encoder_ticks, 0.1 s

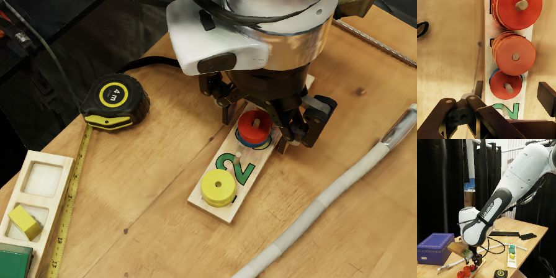R joints 21 25 1 -119 -3 143 102, 549 217 34, 1 -2 -100, 98 21 0, 63. Camera 708 -32 568, -32 34 -89, 73 69 0
2288,2332,2055,699,2010,3680,3203,63

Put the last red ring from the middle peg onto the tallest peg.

2279,2330,2064,695,2025,3682,3179,62
